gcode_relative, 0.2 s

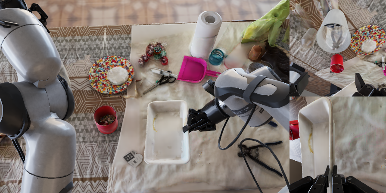R 337 -124 150, -15 63 -76, -24 -77 -59, 8. L 614 381 324, -31 -35 -88, 73 -68 1, 88. Camera -16 44 1112, 45 -2 -89, -5 -100 0

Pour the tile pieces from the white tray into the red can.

T1 G91 G1 X2.3 Y-18.8 Z-10.2 A0.8 B-1.8 C1.4 S0.0
T2 G91 G1 X0.0 Y0.0 Z0.0 A0.0 B0.0 C0.0 S88.0
